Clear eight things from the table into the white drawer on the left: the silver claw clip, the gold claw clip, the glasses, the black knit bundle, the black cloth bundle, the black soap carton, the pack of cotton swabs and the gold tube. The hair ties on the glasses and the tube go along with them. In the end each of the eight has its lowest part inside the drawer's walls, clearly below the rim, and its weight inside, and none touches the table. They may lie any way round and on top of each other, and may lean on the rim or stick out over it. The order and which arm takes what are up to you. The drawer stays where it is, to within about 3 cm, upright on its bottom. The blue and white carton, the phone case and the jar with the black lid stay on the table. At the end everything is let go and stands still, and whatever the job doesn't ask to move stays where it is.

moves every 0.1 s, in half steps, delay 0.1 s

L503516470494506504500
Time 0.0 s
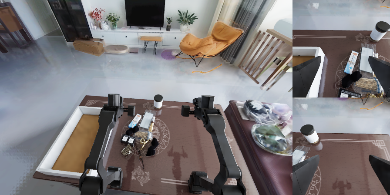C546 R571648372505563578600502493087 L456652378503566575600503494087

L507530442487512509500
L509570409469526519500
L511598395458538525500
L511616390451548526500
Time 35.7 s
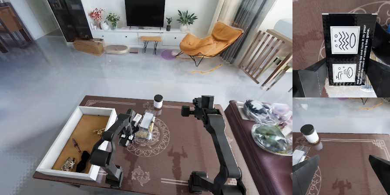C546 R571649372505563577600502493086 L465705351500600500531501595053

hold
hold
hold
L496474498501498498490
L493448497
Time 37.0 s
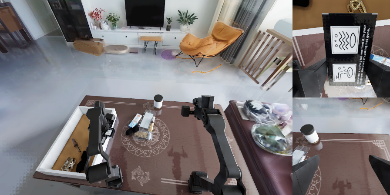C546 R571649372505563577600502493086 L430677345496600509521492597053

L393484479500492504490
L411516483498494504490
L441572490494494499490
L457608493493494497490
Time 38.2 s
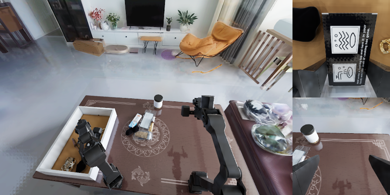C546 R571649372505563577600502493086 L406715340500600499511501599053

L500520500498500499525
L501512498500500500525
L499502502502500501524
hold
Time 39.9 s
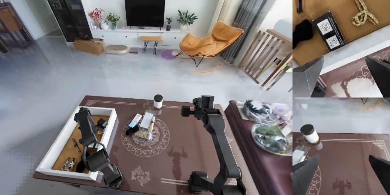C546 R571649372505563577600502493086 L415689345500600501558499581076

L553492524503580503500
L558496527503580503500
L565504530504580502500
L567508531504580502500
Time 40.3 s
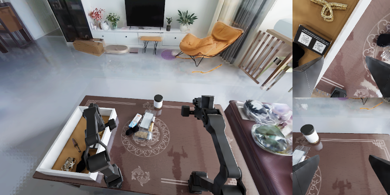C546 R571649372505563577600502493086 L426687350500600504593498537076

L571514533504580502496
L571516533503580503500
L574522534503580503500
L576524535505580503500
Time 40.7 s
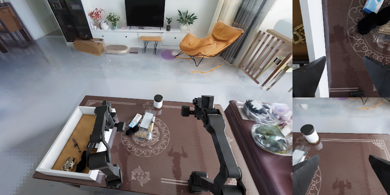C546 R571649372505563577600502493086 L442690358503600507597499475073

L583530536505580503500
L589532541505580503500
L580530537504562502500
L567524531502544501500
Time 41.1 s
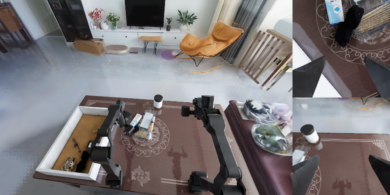C546 R571649372505563577600502493086 L457696364506600508575500433071

L534512516502522501500
L511504505500506500500
hold
hold
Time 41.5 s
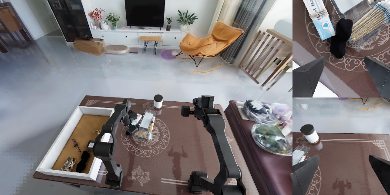C546 R571649372505563577600502493086 L463698367507599507565501424071

hold
hold
L492524512500506500500
L485546524500510500500
L489570519500508500500
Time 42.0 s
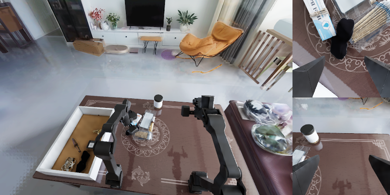C546 R571649372505563577600502493086 L462703369508599507562501422071

L497580512
L503572503
L503552503
L502536501500502500487
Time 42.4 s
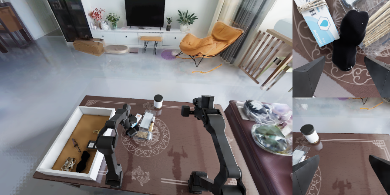C546 R571649372505563577600502493086 L462715370508599507561501421071

L503528499500502500487
L500516500500500500460
L501508498498500499460
L500500500500500500460
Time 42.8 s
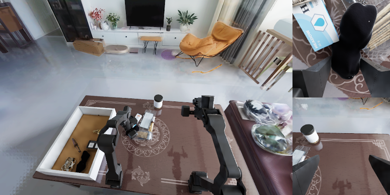C546 R571649372505563577600502493086 L462720370508599507561501421037

L501500498500500500464
L500498500500500500465
L498500499500500500465
L500468500
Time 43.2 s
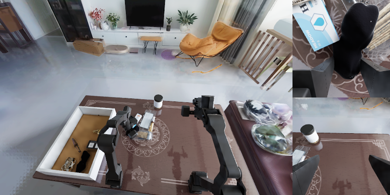C546 R571649372505563577600502493086 L462720370508599507561500421037

L501438498504500500490
L500414500507500499490
L498412499507500499490
L499444502
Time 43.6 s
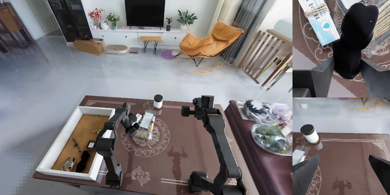C546 R571649372505563577600502493086 L462707370509599510561503421037

L500480500
hold
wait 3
L500470500504500500490
L500440500507498499490
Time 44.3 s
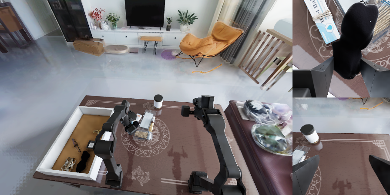C546 R571649372505563577600502493086 L462701371509599512561504421037

L502396501513498500490
L500372500516498499490
L493360501519498498490
L487360500518498499490
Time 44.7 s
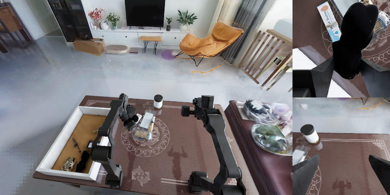C546 R571649372505563577600502493086 L462678371510597522562511422037

L464390507514498502490
L440420514511496505490
L400456526505496509490
L377476533501496512490
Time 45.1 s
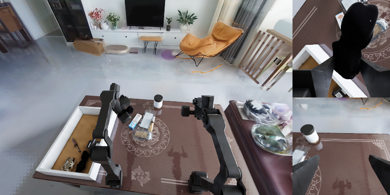C546 R571649372505563577600502493086 L453661374507595529563518425037

L362494537503496512490
L363502538508496512490
L364516536503498512490
L366528537499498511490
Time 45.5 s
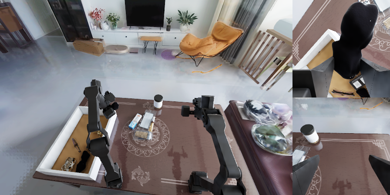C546 R571649372505563577600502493086 L426661382499595532564525427037

L381556533493498506490
L395580531490498502490
L428612522485498495490
L453628516482498492490
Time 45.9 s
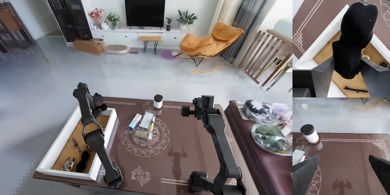C546 R571649372505563577600502493086 L403674388497596527564523427037

L477638507479498488490
L488640503478498485490
L497618501483500490490
L499598502488500492490
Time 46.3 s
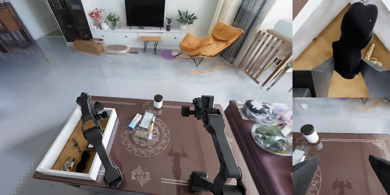C546 R571649372505563577600502493086 L399704389505599512566505425037

L499568502494500495490
L500554500495500497490
L500540500
L500536500496500498490
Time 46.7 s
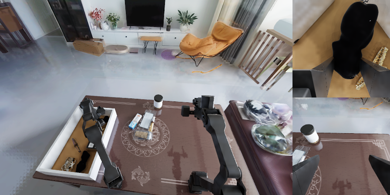C546 R571649372505563577600502493086 L399716389507599508566501425037

L500522500496500498525
L500510500498500499525
L499502502500500500524
hold
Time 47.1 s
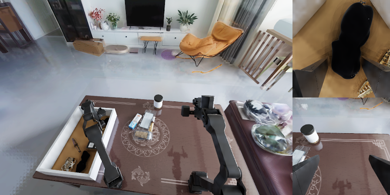C546 R571649372505563577600502493086 L399719389508599507566500425060

hold
hold
hold
L501478498
L503456499
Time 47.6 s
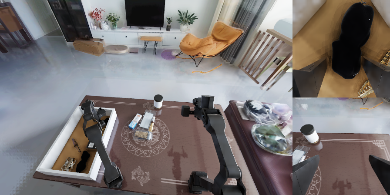C546 R571649372505563577600502493086 L399718389508599507566500425060

L518418495
L531390490
L564386481503508499500
L590398471501516498500
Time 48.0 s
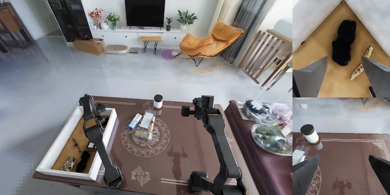C546 R571649372505563577600502493086 L405698387508599507565500424060

L617434466502534501500
L632460462501546503500
L639490461501548503506
L639504461502544501506
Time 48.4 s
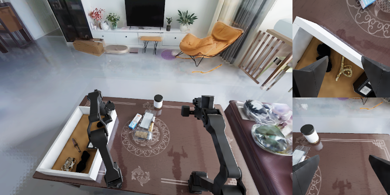C546 R571649372505563577600502493086 L430688380509599506541501409063

L637520460500542500506
L637526462500540500500
L637530462500536500506
L637534460500534500500
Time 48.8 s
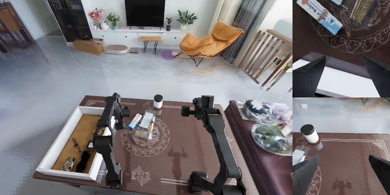C546 R571649372505563577600502493086 L458692372511599503515502401071

L635534461498530499500
L635534461498528499500
L609522469498520499500
L584512475498512499500
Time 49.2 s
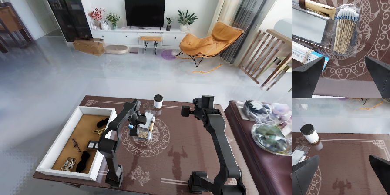C546 R571649372505563577600502493086 L481698364511599501497501400073

L540504490
L514500498
hold
hold
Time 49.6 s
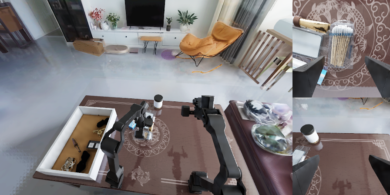C546 R571649372505563577600502493086 L488699362511599500494500400073

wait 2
L499522511502514510500
L497544521503526521500
L499568517502522519500
L499580511502512510500
